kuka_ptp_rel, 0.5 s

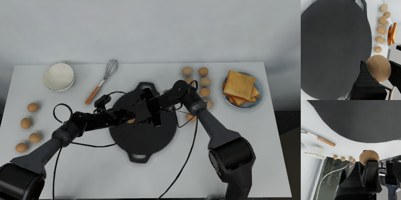R joints 21 115 -85 51 61 67, 344 2 137, -11 72 -69, -95 -28 -14, 63. L joints -20 101 -53 -80 33 31, 339 43 111, 29 -69 -66, 9 -67 74, 41. Camera 67 -48 985, 36 1 -93, -2 -100 -1

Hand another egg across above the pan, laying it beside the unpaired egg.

R: PTP_REL {A1 0.01, A2 0.09, A3 -0.01, A4 0.06, A5 -0.06, A6 -0.08}
R: GRIP(63.7)
L: PTP_REL {A1 -0.03, A2 0.04, A3 -0.01, A4 -0.07, A5 -0.15, A6 0.07}
L: GRIP(35.9)
